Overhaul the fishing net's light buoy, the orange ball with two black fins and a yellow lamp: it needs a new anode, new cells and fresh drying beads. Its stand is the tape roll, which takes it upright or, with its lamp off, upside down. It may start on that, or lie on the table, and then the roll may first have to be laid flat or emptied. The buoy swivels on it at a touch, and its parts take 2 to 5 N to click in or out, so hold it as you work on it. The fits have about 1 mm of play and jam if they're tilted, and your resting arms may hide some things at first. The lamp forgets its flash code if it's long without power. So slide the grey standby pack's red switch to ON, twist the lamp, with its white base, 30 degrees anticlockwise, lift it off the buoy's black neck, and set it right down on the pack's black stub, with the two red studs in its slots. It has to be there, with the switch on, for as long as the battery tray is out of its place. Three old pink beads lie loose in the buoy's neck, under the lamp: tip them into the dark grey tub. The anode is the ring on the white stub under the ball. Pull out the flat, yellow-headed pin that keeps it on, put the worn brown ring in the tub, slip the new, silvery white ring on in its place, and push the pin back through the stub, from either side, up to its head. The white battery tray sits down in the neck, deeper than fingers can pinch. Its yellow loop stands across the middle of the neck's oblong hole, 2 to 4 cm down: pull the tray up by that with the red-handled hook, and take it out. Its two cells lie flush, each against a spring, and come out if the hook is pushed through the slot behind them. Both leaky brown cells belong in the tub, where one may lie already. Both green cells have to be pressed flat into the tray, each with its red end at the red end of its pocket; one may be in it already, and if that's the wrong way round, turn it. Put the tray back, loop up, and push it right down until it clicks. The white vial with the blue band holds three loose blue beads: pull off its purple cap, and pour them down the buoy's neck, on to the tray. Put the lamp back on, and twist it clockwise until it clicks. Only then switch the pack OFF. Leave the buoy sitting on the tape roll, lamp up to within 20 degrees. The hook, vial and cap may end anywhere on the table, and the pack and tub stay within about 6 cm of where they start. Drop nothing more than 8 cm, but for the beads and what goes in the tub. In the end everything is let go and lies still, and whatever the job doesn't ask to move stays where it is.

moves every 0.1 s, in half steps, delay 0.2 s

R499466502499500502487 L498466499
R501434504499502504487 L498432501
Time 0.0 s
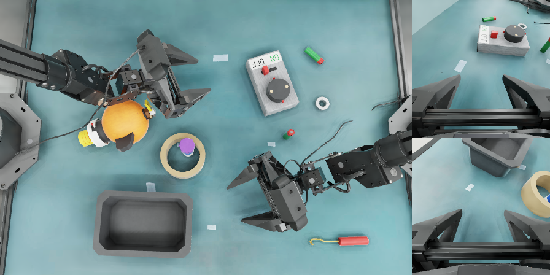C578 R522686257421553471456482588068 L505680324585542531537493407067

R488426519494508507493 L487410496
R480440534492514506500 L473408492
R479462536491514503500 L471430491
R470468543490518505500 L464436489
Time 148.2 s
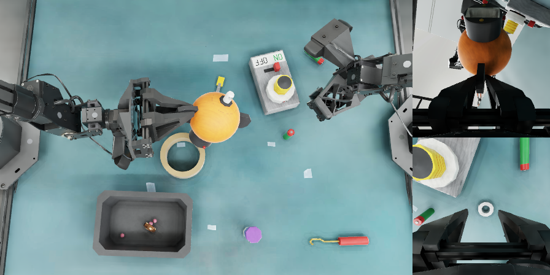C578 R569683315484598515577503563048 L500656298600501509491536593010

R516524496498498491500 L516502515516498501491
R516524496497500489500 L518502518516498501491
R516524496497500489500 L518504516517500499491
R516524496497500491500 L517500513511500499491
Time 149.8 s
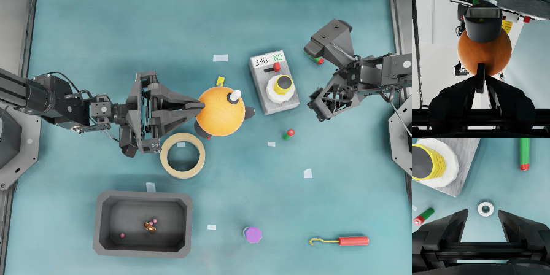C578 R569683315484598515577503563048 L503658300600503508491522597010

R516524496498500491500 L505494506
R516524496498498491500 L505494504
R516524496497500491500 L505494504
R516524496497498491500 L505494504
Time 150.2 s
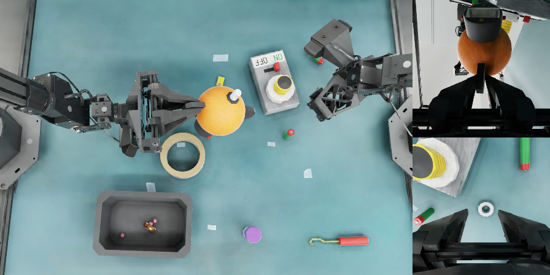C578 R569683315484598515577503563048 L503658300600503508491522597010

R516524496498498491500 L505494504
R516524496499500489500 L505494504
R516524496498500491500 L505494504
R516524496497500491500 L505494504
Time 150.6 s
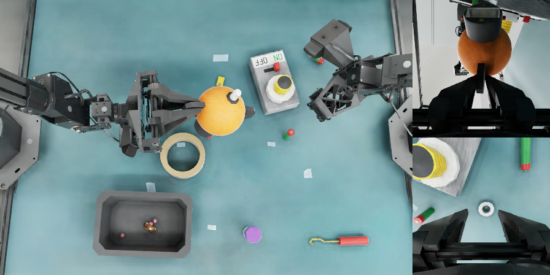C578 R569683315484598515577503563048 L503658300600503508491522597010

R516524496497498491500 L505494504
R516524496498498491500 L505494504
R516524496498498491500 L505494504
R516524496497500489500 L505494504
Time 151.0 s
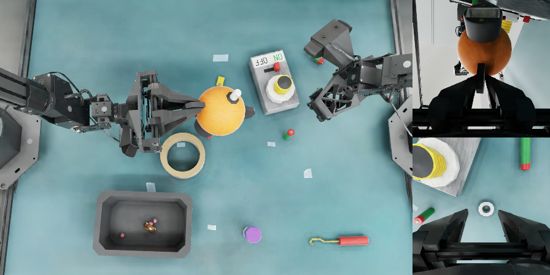C578 R569683315484598515577503564048 L503658300600503508491522597010

R516524496497500489500 L505494504
R516524496498500491500 L505494504
R513524498498500491500 L505494504
R513524498498500491500 L505494504
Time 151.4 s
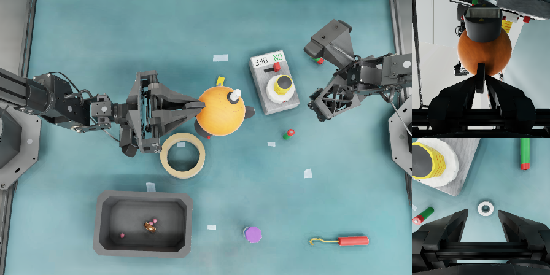C578 R570683315484598515577503563048 L503658300600503508491522597010

R516524496497500491500 L505494504
R516524496497500491500 L505494504
R516532496498498491500 L505494504
R518538495498498491500 L505494504
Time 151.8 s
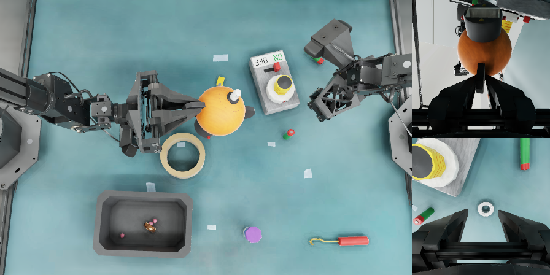C578 R569683315484598515578503563048 L503658300600503508491522597010

R523544494497498489500 L505494504
R525548493497500489500 L505494504
R525548493497500489500 L505494504
R525546493499500489500 L505496504
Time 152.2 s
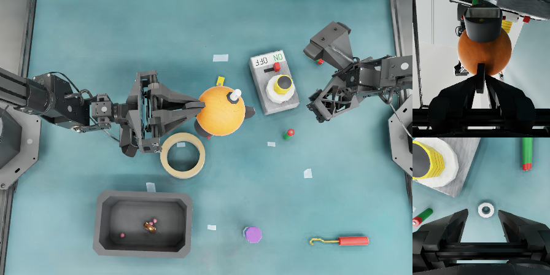C578 R570685315484598515577503564048 L503658300600503508491522597010

R526546495499500489500 L503498503
R523546492497498491500
R525540493497498491500
R523538494497500491500
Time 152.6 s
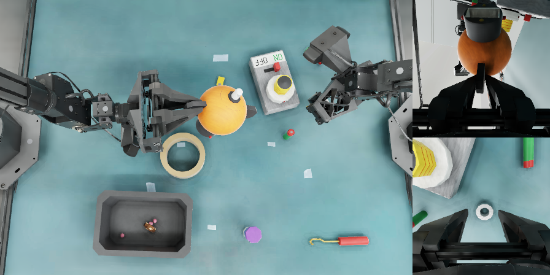C578 R570689315484597515577503563048 L504658300600502508491522597010

R523540494497498489500
R523538494497498489500
R523538494497500489500
R523540494499500489500
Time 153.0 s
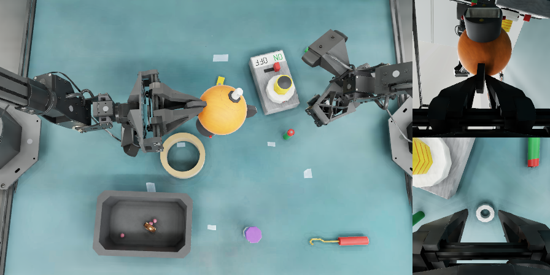C578 R570691315483597515577503564048 L504658301600502509491522597010

R523538494499500489500
R524532495497498489500
R523528492497498491500
R523526492497498491500
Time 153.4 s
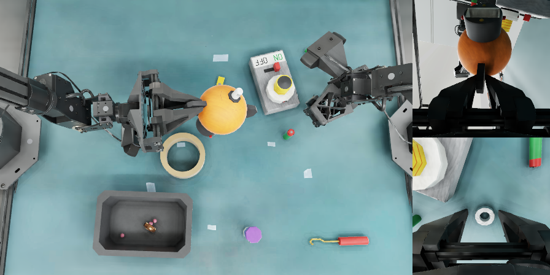C578 R570693315484597515577503563048 L504658301600502509491522597010

R525526493497498489500
R524526495497500489500
R525526493497500489500
R524524495497500489500
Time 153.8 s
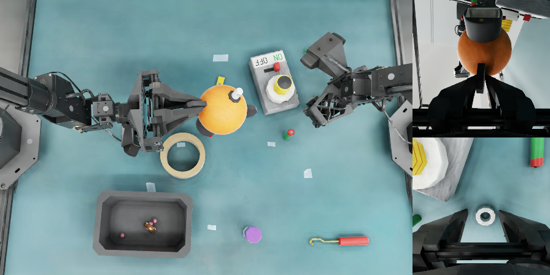C578 R570693315483597515577503563048 L504658301600502509491522597010

R524524495497498489500
R524524495497498489500
R523524494497500489500
R523524494497500489500
R523524494497500491500
R523524494497500491500
R520524496498500491500
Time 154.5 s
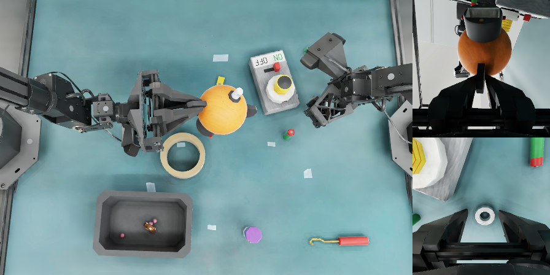C578 R571693315484598515577503564048 L504658301600502509491522597010

R522524496499500489500
R522524496497500489500
R524524495497498489500
R523524494497498489500
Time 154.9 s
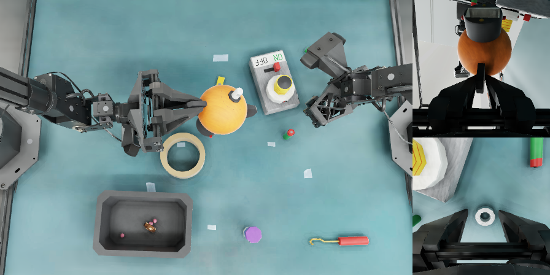C578 R571693315484597515578503563048 L504658301600502509491522597010

R523524494497498489500
R523524494497498491500
R523524494497500491500
R523524494497500489500
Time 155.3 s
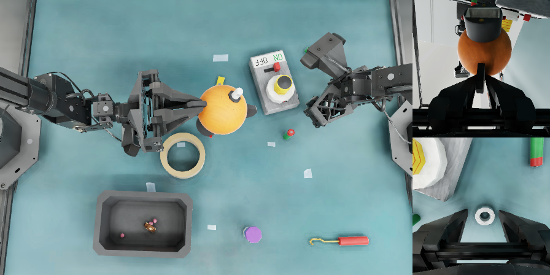C578 R571694315484598515577503564048 L504658301600502509491522597010

R523524494499500489500
R524524495497500489500
R524524495497498489500
R523524494497500491500
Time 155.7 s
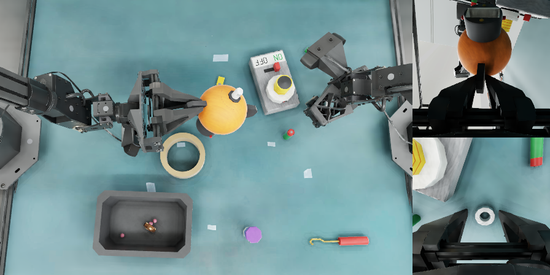C578 R571694315484597515578503563048 L504658301600502509491522597010

R522524496497500491500
R523524494497500491500
R523524494497498489500
R522522496499500489500
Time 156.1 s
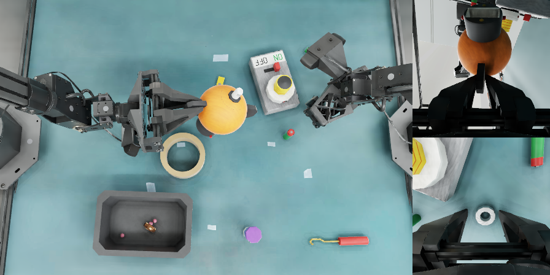C578 R570694314483598515577503563048 L504658301600502509491522597010

R529524494499500489500
R534524491497498489500
R531522493497498491500
R528522491497500491500
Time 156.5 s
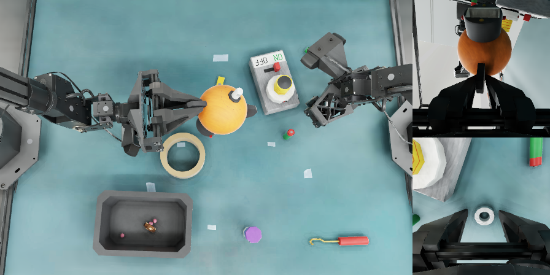C578 R571694315484597515577503563048 L504658301600502509491522597010

R525522493497500491500
R524524495497500489500
R523524494497500491500
R523522494498500491500
R524524495499500489500
R524524495497500489500
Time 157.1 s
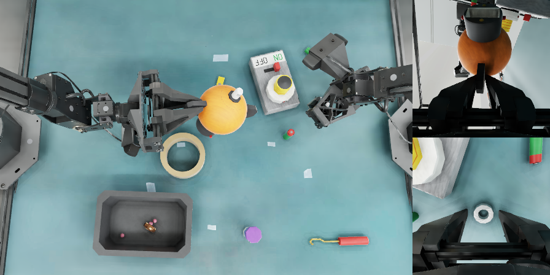C578 R572694314484597515577503563048 L504658301600502509491522597010

R523522494497498491500
R525524493497500489500
R523522492497500491500
R523522494497500491500
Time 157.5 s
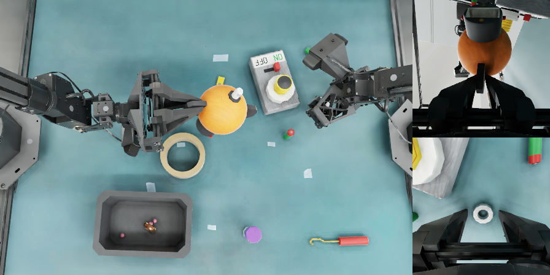C578 R572694314484597515577503564048 L504658301600502509491522597010

R523522494497500491500
R523522494497498489500
R523522494497500491500
R523522494497500491500
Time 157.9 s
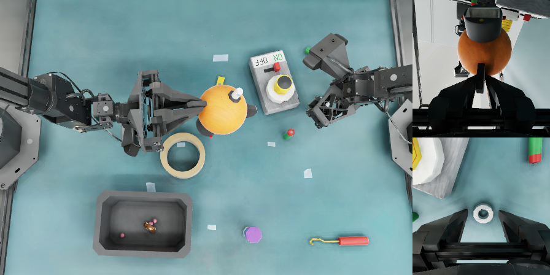C578 R572694314484598515577503564048 L504658301600502509491522597010

R523522494498500491500
R522522496498500491500
R523522494497500491500
R523522494497500491500
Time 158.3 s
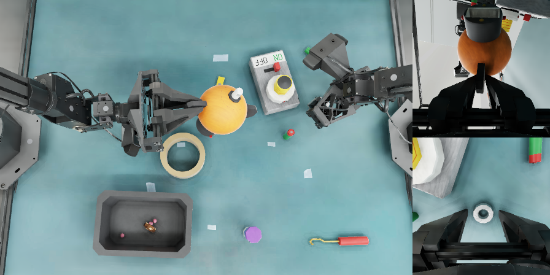C578 R572694314484597515577503563048 L504658301600502509491522597010

R523522494497498491500
R523522494497500489460
R523522494497500489460
R523524494499500489466
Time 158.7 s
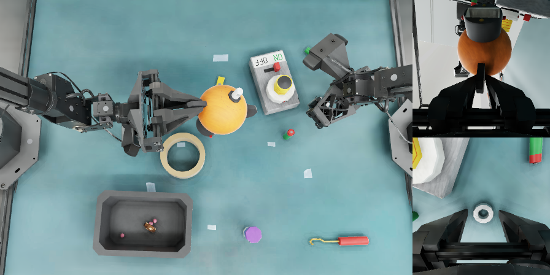C578 R572694314484598515577503564034 L504658301600502509491522597010

R523522494498500491472
R523524494497498491472
R521522494497498491472
R523522494497500491490
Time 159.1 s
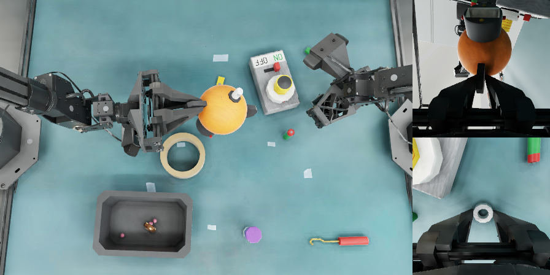C578 R572694314484598515577503563030 L504658301600502509491522597010

R521522494498500491490
R521522494498500491490
R523522494497498489490
R523522494497498489490
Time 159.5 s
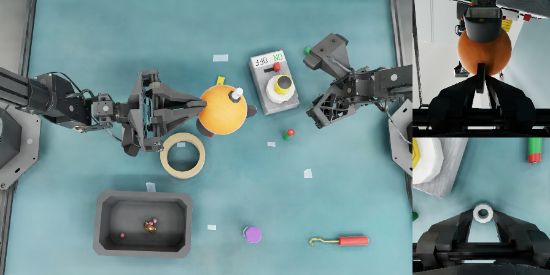C578 R572694314484597515578503563030 L504658301600502509491522597010

R522522496497498491490
R520522496498498491490
R521522494498500491490
R521522494497500491490
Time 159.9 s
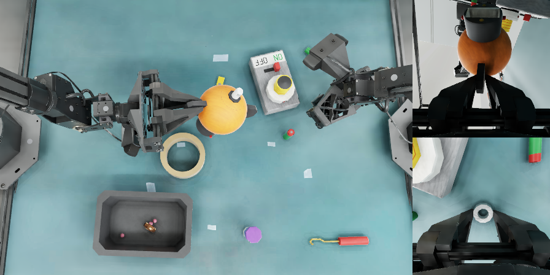C578 R572694314484598515577503564030 L504658301600502509491522597010

R523522494497500491490
R523522494497500491490
R521522494498498491490
R523522494499498489490
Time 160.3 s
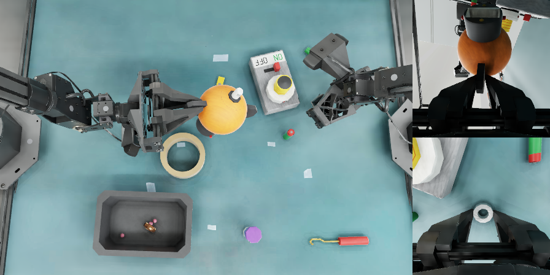C578 R572694314484598515578503563030 L504658301600502509491522597010

R523524494497498489490
R521522494497500491490
R521522494497500491490
R516488494497508503490
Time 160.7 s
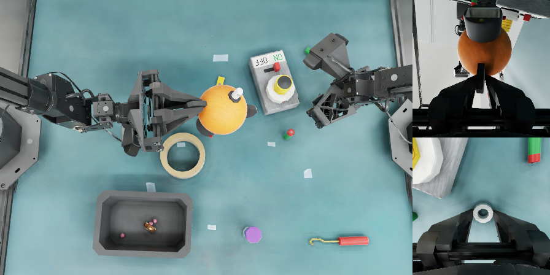C578 R572694314484598515577503563030 L504658301600502509491522597010

R508454494497514516490
R506432493499518525490
R504430493496520528490
R504430493494520527490
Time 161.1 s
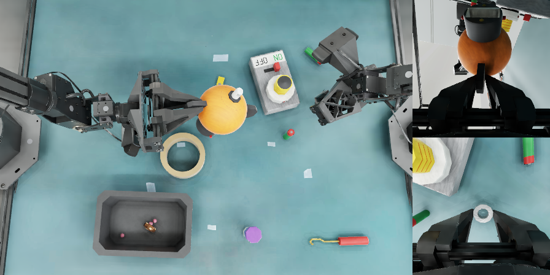C578 R570684314473595517581513558030 L504658301600502509491522597010

R502432494494520527490
R500430494491520529490
R495428494490518528490
R487420496488518528490
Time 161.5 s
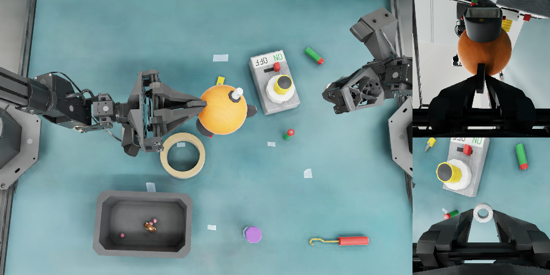C578 R569665313451585520581536546030 L504658301600502509491522597010

R477412500486518525490
R466420501482516518490
R456428502480514513490
R441448501476512503490
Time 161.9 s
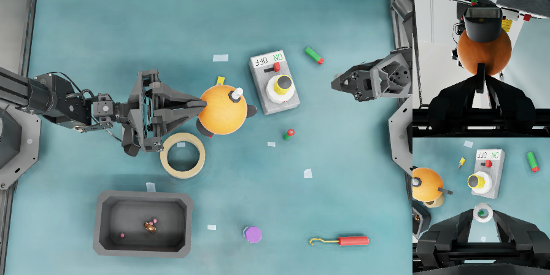C578 R565648312438576518577554534030 L504658301600502509491522597010

R429464502473508494490
R443488502480504490490
R439506503481504486490
R425516501480502484490
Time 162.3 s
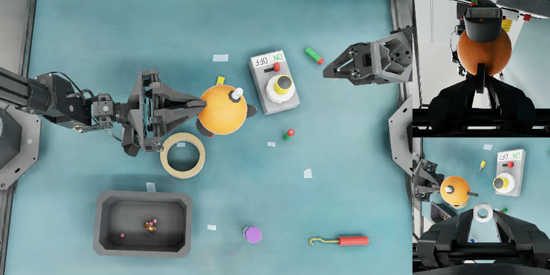C578 R556639312437577512577559523030 L504658301600502509491522597010

R414518502478502483490
R413520499478502483490
R411520499477504485490
R413522497479502486490
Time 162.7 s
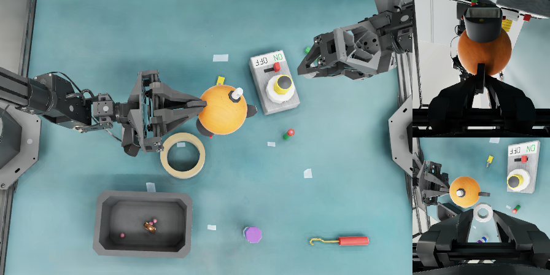C578 R542638312443582502582556514030 L504658301600502509491522597010

R434522497484500489490
R445526496488500490490
R450530493490500493490
R454532495490500493490
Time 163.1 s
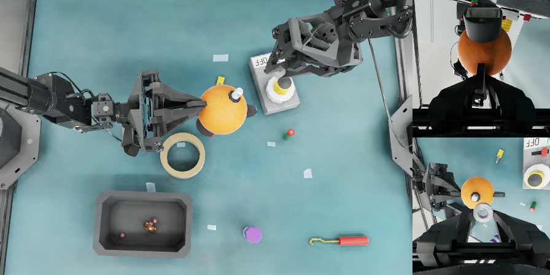C578 R533638311446584496584554508030 L504658301600502509491522597010

R460532494492500493490
R470528495493500494490
R476530495496500493490
R481534494498498493490
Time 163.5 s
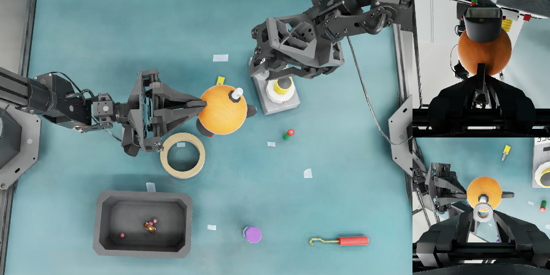C578 R527640311447584493584554505030 L504658301600502509491522597010

R483536495
R483536495
R483536495
R485536495
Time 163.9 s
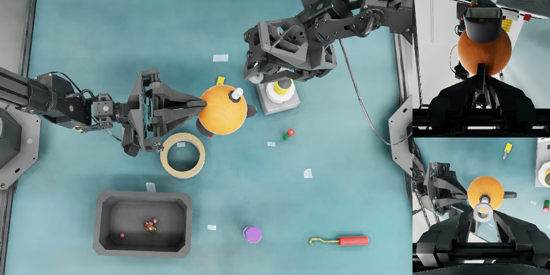C578 R525642310448585492585553505030 L504658301600502509491522597010

R488534497
R492530498
R494528498
R494530498
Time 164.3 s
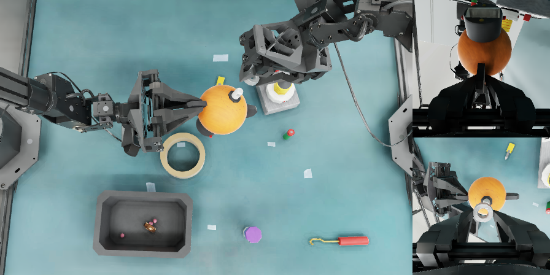C578 R524643309447585492584553505030 L504658301600502509491522597010

R494530498
R494528498
R494528498
R494528498
R496520499
R498518499
R498516499
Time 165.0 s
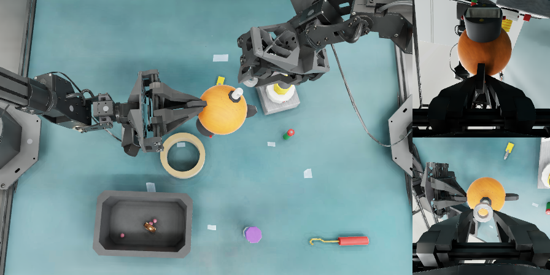C578 R524644309448585492585552505030 L504658301600502509491522597010

R498512499
R498514499
R498514499
R500512500
R500512500
R500512500
R500512500
R500512500
R500512500
R498510499
R500512500
R500512500
R499512498
R500512500
R497514497
R493518494
R493522494499500496490
R494522492
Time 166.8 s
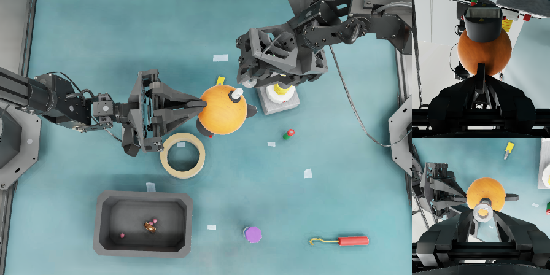C578 R523645309448585492585552505030 L504658301600502509491522597010

R497518497
R496512499
R500512500
R500512500
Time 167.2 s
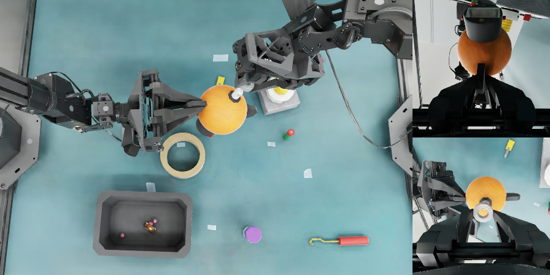C578 R523647308449586492586551505030 L504658301600502509491522597010

R498512499
R499510502
R500512500
R500512500
R500512500
R499512502
R498510499
R499510502
R499510502
R500512500
R499512502
R500512500
R499508502
R500506500
R500506500
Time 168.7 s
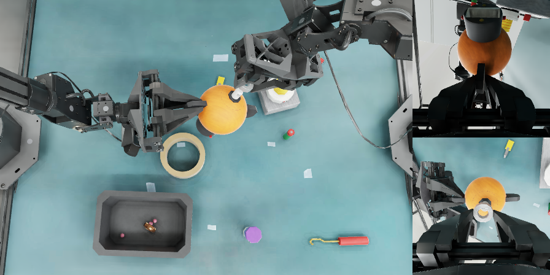C578 R522647308450586492586551505030 L504658301600502509491522597010

R500506500
R501506498
R500506500
hold
R501504498
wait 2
R501508498501500496490
R500512494
R499510496
R499506498
hold
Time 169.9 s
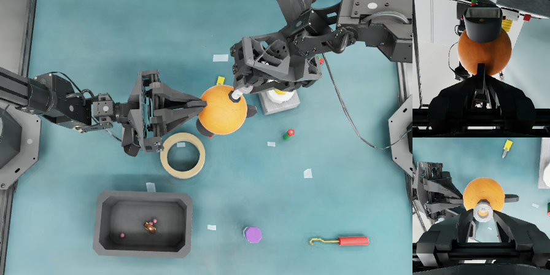C578 R522649307451587492587550505029 L504658301600502509491522597010

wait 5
R500502500
R498506499
R496506499498500499490
R497508497
R497508495
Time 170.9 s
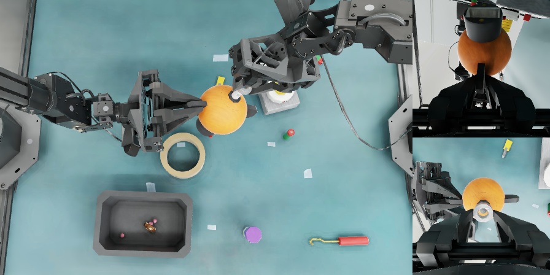C578 R522650308451587492587549505029 L504658301600502509491522597010

R497506497
R495506494
R495508494
R497510495
